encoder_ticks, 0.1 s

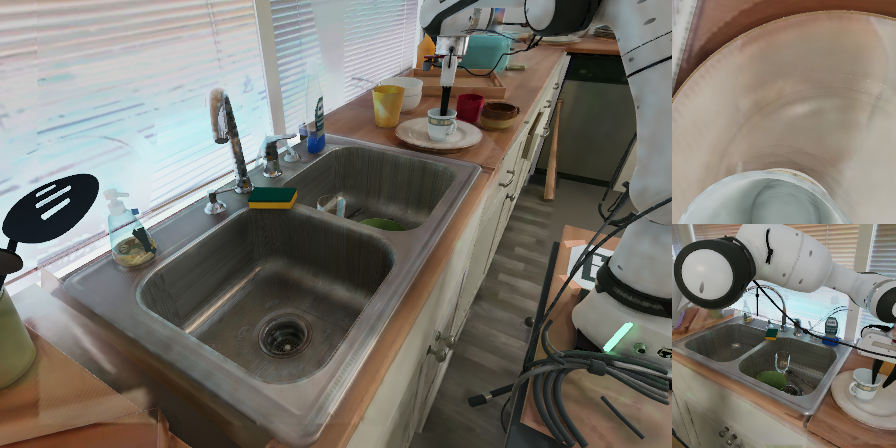R joints -29 36 -20 -77 15 105 -21, 514 -457 78, -4 14 -99, 27 -95 -15, 28. Camera 199 654 445, 45 -68 -58, -85 -53 -3
1722,2454,1819,1172,2224,3240,1808,28

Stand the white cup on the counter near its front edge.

1722,2456,1820,1171,2225,3242,1808,0
